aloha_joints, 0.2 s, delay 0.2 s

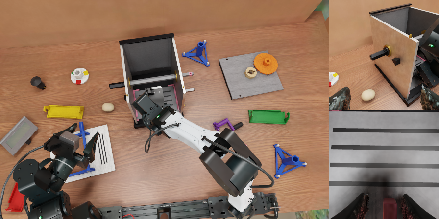R joints 41 112 71 -24 17 33, 370 3 62, 51 3 -86, 7 -100 0, 30. L joints 19 30 31 -19 45 16, 248 209 273, 86 -45 -24, -47 -88 -4, 68. Camera 54 -9 947, 34 -2 -94, -9 -100 -1
[0.339, 0.527, 0.532, -0.337, 0.789, 0.284, 0.73, 0.708, 1.951, 1.240, -0.426, 0.305, 0.579, 0.32]

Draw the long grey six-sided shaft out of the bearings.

[0.269, 0.577, 0.515, -0.267, 0.704, 0.061, 0.62, 0.712, 1.946, 1.223, -0.433, 0.306, 0.588, 0.33]
